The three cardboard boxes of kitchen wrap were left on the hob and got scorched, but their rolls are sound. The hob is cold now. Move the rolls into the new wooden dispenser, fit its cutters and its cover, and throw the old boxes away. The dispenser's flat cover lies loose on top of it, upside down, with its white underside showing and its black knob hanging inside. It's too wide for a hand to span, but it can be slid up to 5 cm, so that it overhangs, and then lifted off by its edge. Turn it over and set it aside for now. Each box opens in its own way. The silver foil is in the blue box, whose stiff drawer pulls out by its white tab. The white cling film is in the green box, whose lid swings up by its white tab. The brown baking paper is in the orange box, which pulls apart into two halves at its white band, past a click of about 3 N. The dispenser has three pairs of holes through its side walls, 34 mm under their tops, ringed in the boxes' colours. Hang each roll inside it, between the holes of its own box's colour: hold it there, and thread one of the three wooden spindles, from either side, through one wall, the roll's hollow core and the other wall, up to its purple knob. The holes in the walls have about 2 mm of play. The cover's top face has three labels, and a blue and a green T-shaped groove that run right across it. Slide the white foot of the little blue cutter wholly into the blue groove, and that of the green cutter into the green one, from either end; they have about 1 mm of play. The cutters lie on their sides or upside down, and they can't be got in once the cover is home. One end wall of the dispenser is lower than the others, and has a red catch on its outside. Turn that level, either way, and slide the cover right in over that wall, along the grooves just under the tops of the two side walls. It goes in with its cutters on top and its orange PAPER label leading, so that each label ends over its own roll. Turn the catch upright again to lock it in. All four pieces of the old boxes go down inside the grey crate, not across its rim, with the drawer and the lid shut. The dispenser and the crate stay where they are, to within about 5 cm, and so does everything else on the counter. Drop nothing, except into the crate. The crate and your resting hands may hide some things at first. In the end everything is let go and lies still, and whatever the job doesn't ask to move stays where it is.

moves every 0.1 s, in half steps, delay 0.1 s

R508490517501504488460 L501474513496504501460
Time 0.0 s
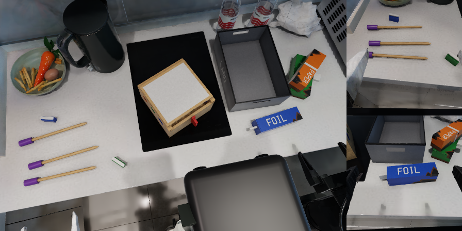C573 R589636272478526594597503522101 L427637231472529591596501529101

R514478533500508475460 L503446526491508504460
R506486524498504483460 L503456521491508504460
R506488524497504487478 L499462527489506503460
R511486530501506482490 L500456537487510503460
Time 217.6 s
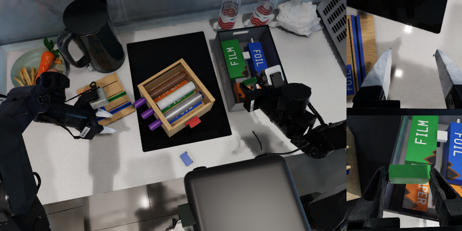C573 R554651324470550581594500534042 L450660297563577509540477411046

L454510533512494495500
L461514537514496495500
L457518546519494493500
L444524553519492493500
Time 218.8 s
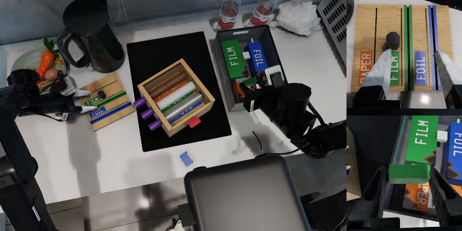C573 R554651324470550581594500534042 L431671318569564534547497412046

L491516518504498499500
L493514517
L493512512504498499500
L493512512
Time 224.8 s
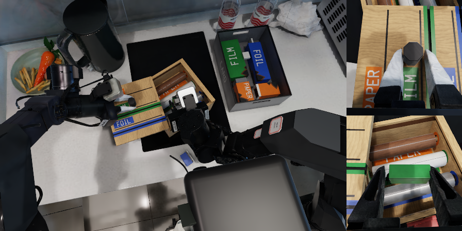C573 R502650309470549581594500535042 L470650307572563529534503406020

L514502495
L513502497497498497490
L515500498497498497490
L515500498497500497490
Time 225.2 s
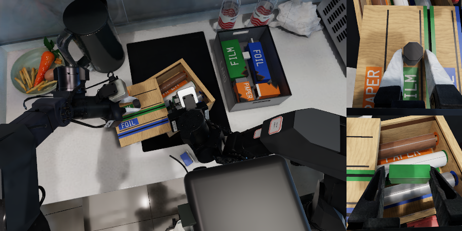C573 R502650309470550582594500534042 L473651307573562527534501406020

L509500498
hold
L498496499
L498494499
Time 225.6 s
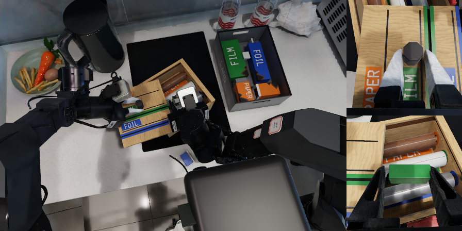C573 R502650309470550582594500534042 L474651306574562526534500406020

L498494499
L498494501
L498496501
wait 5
R495502497
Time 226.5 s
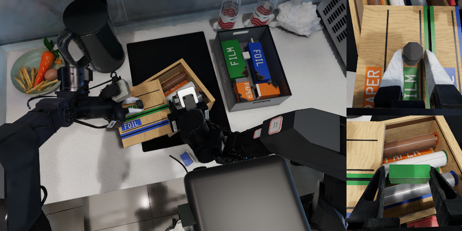C573 R502650309470550582594500534042 L475651306574562526534499406020

R489502495500502500490
R485504494
R487502494
R487502494
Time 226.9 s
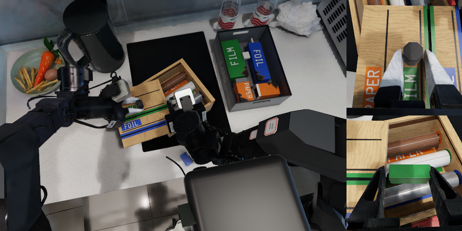C573 R500651308471550582594500533042 L475651306574562526534499406020

R485500494
R485500494
R486500496
R488500497
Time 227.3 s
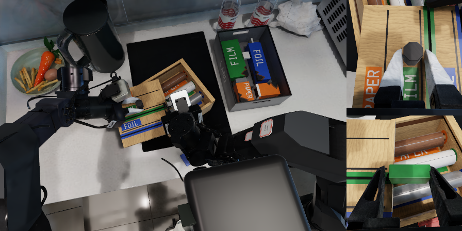C573 R498651308471550582594500533042 L474651306574562526534499406020

R486498496
R485498494
R487498494
R487500494
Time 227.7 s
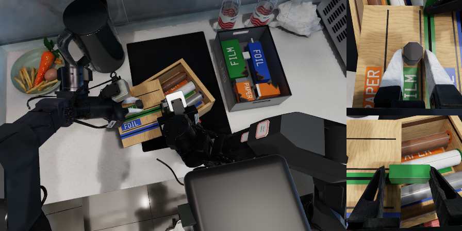C573 R495651307471550582594500533042 L474651306574562526534499406020

R485500496
R485500496
R487498494
R487498494
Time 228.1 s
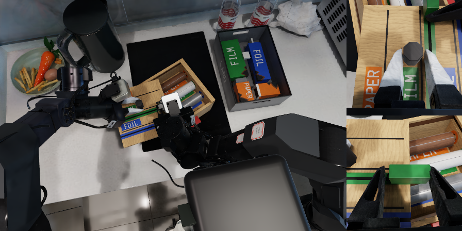C573 R493651306471550582594500533042 L474651306574562526534499406020

R485498494
R485500496
R488500497
R488500497
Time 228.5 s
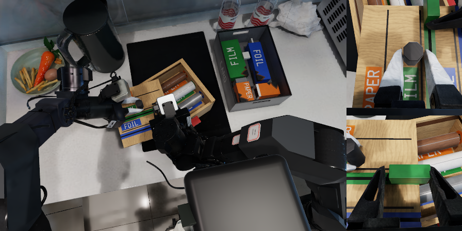C573 R490651305471550582594500533042 L474651306574562526534499406020

R487498494
R483498493
R487498494
R486498496
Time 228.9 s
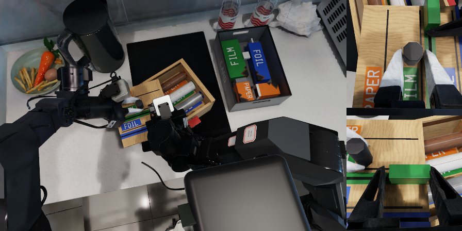C573 R488651304471550582594500533042 L474651306574562526534499406020

R486498496
R485498494
R487498494
R492498498
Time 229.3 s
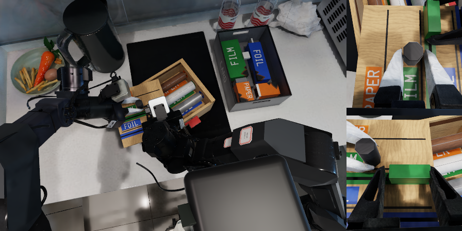C573 R485651303471550582594500533042 L474651306574562526534499406020

hold
hold
hold
R500500500499500502514
R500498500499500502513
